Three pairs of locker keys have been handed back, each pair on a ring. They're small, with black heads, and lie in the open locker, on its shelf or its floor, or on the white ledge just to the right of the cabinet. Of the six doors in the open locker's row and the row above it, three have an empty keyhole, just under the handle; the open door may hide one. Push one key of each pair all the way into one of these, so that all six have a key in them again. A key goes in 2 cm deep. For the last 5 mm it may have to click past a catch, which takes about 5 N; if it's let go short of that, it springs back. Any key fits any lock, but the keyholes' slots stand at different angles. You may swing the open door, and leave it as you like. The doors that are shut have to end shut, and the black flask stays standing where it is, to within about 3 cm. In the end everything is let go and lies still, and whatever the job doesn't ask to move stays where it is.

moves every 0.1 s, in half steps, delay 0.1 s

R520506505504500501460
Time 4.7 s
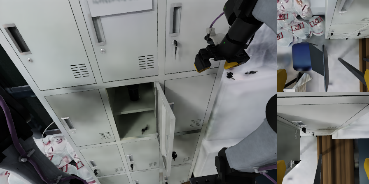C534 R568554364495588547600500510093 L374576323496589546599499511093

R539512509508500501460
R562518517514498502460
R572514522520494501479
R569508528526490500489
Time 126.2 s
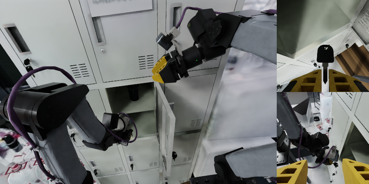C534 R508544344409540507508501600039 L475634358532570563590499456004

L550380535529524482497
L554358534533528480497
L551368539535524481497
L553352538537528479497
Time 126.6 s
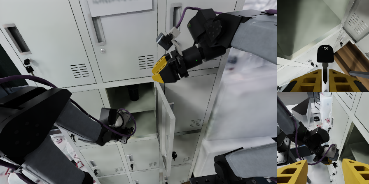C534 R508544344409540507508501600039 L477629356537572559586496450004

L549368539535522481497
L552350535537526479497
L549364537537524481497
L545372539537520481497
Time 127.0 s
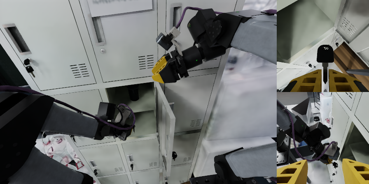C534 R508544344409540507508501600039 L479623355541572556583494445004

L548358533537524479497
L546366533537522479497
L545368541541520479497
L548354535541524477497
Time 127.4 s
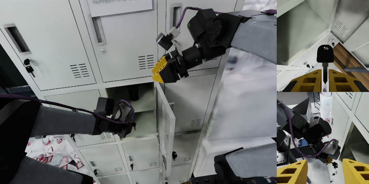C534 R508544344409540507508501600039 L481618355546572553580493440004

L544366532539520479497
L541366538541518479497
L546352533541524477497
L544362530539522479497
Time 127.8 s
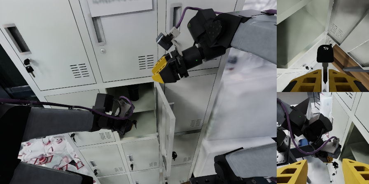C534 R508544344409540507508501600039 L482614354549572549577491437004

L542366534541518479497
L540376532541516479497
L543358524541522479497
L545356528541522477497
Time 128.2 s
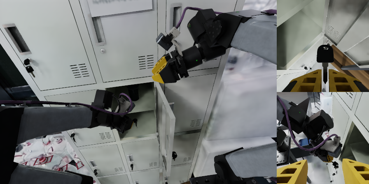C534 R509544344409540507508501600039 L483611353551573547575490435004

L544358532545520478497
L545350524543524478497
L542364520539522479497
L546336518542528476497
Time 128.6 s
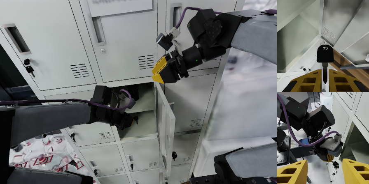C534 R509544344409540507508501600039 L484605353554571545571489430004

L542350518541524477497
L540362518541522477497
L541352508540528477497
L539362509539524479497
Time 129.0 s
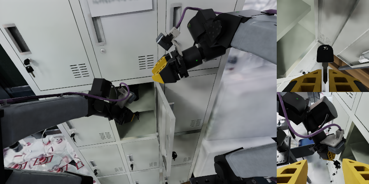C534 R509544344409540507508501600039 L486599353558570541567488426004

L543336508541530477497
L540356505541526477497
L543342498540532477497
L538358499538528477497
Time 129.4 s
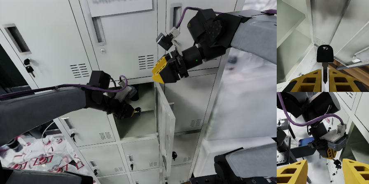C534 R509544344409540507508501600039 L488591353563568538560488421004

L541342494538536477497
L542336486538542477497
L538356487535536479497
L539362483533536478497
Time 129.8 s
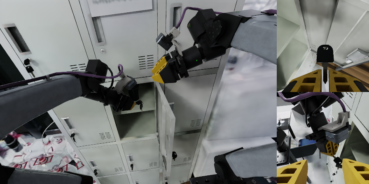C534 R509544344409540507508501600039 L490578352569564533550490414004

L536368475529542480497
L536356475529546478497
L536356473531544478497
L533378468529538478497
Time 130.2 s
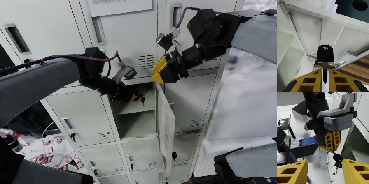C534 R509544344409540507508501600039 L492568351574563523537489408004

L529392466527536480497
L528398470527532480497
L526398475529530478497
L525402477529526478497
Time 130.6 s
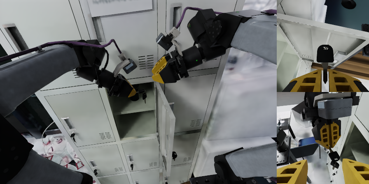C534 R509544344409540507508501600039 L493562348577562513526488404004

L525406479529524478497
L525408483529524478497
L525408483529522478497
L523408483529522478497
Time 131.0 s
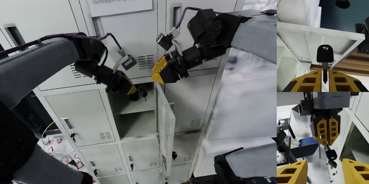C534 R509544344409540507508501600039 L494559346578562508519488403004

L522414485527518478497
L522420487527516478497
L522426489527512478497
L521428491527510478497
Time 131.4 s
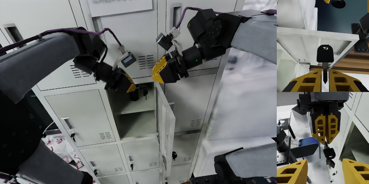C534 R509544344409540507508501600039 L494557345579562504515488402004

L521426493529508478497
L521426495529508478497
L519432495527508480497
L515442494525506483497
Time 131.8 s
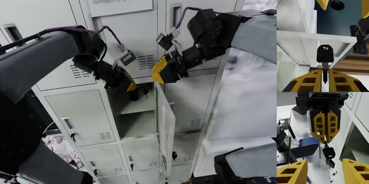C534 R508544344409540507508501600039 L495554345581558505514490401004

L511458495520506487497
L508476503513504492497
L505494507506502497497
L503502508
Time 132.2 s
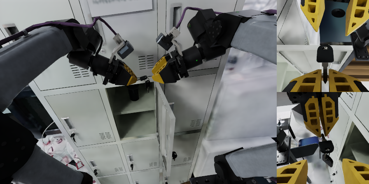C534 R508544344409540507508501600039 L496548344585552508511498401004

L501506506
L500508502
L500508502
L500508502
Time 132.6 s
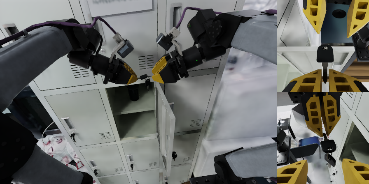C534 R508544344409540507508501600039 L496548344585552509511499401004

L500508502
L500508502
L500508502
L500508502
L500508502
R495498503500496498500 L500506502
R489500507499490496500 L500506502
R481496509499482490500 L498504500
R474486511502476488500
R473484502505476491500
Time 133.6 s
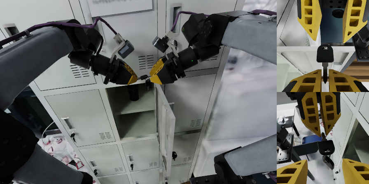C534 R506546346410543500503505600039 L496548345585552508511498401004

R478492497505482493500
R483496492503488492500
R484494496505492495500
R488492500507494495500
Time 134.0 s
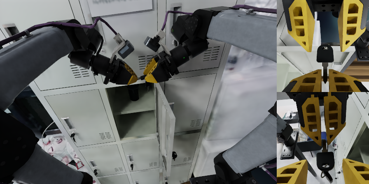C534 R501547346412546490491506599039 L496548345585552509511499401004

R490494503507498495500
R489496505507500495500
R487498504507502495500
R491496507506504497500
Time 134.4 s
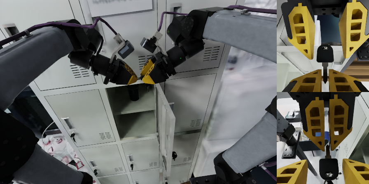C534 R499547344413547487488506599039 L496548345585553509511499401004

R496496512506506497500
R498496514508506497500
R500496514508506497500
R500496512508506497500
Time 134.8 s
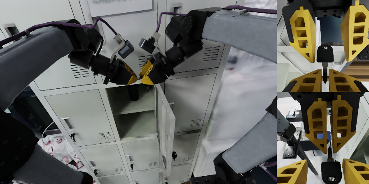C534 R499547344413547487488506599039 L496548345585553509511499401004

R500494512506504499500
R499494510506504499500
R499494506
R499494504
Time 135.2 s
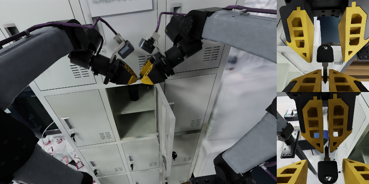C534 R499548346413548489490505599039 L496548345585553509511499401004

R500492502
R500492500
R500492498
R500492498
R500492498
R500492498
R500494498
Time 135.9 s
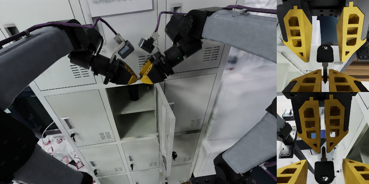C534 R499547346413548490491504600039 L496548345585553509511499401004

hold
hold
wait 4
R500500498500500500462
R500498498500500500462
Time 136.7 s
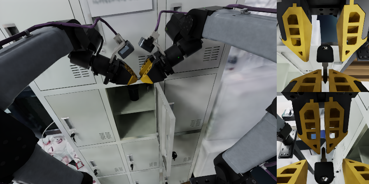C534 R499547346413548490491504599022 L496548345585553509511499401004

R500500498500500500480
R500498498502500500480
R500500498500500500480
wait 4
R502500500 L500502500500500500521
L498502500500500500521
R509492505497506504490 L469504494503492496520
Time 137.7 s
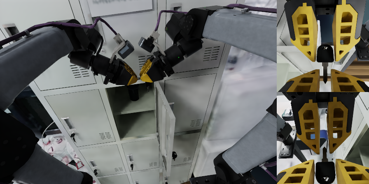C534 R499547346413548491491503600022 L496548345585553509511499401024

R517488510495512507490 L441504488505486495506
R518486515493514509490 L432504482505486493500
R501488518488522514490 L433488489510482485500
R481496522481528518490 L434482497511478479500
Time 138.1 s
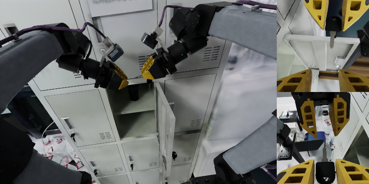C534 R501543346411546496496502600022 L485549345583552519522501402029

R477502523479526517490 L449484501509482479500
R470494530481530520490 L449480507511480477500
R465492537483536520490 L444476512513478476500
R471498536486532514490 L454478510513480480500
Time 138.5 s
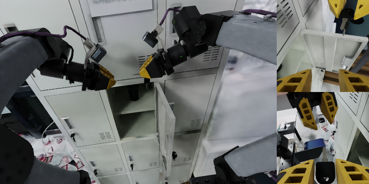C534 R498543346407537503508511599022 L474548347583544534537501407029

R470494542486536516490 L450474513515478478500
R469492548487542518490 L445472517519476478500
R474500543488536514490 L451474517519478480500
R474494545488540516490 L444472523519476480500
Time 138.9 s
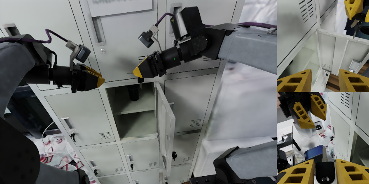C534 R493542347406532513520520596022 L463546349579536549553501415029

R473488549489544521490 L438470526519472478500
R478494543490538517490 L446472523519476480500
R478492545489540519490 L440470524519474480500
R477486549489546521490 L436464527521474481500
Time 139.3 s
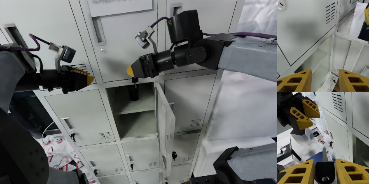C534 R489540349407526524531528591022 L454545352573527562565500424029

R480492544492540517490 L442466524519478482500
R482490546491544521490 L465472517516488488500
R481486552491550523490 L489476509515498494500
R475488549486554526490 L497480504512502498500
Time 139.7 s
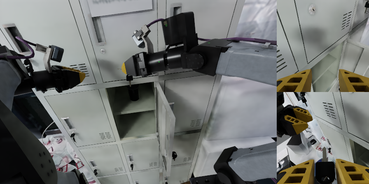C534 R485540351409522536542536583022 L447543355568519571573498432029

R474484553486558528490 L500484502510502499500
R476488559484562528490 L500486500510502499500
R475494563482564528490 L500488500508502501500
R475500565482564528490 L500490500508502501500
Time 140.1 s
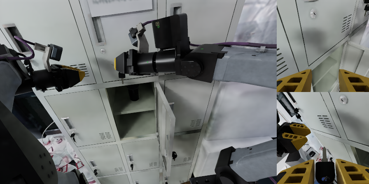C534 R480537352415516550552546572022 L447542355568517571573498431029

R477492565482564528490 L500492500
R479478562486564530490 L498496500
R480466560487564535490
R480462556489564535490
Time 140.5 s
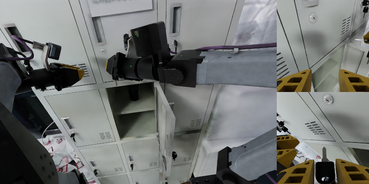C534 R474539356428517567563557553022 L447540355568515571572500431029

R480466554487564535490
R481474552485564534490
R481480550485562532490
R481490548484562528490
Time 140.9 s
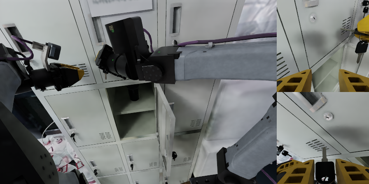C534 R468532361445512583563571531022 L447540355568515571572500431029

R484502542483558522490
R491514535486548514490
R501528535489538505490
R505532535492528499490
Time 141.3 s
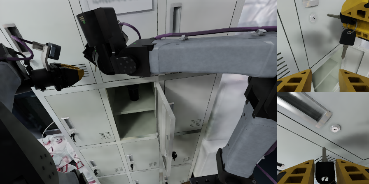C534 R464528364460511591557581515022 L447540355568515571572501431029

R501532536495522495490
R497530538495520493490
R497532538495518493490
R496532540495518493490
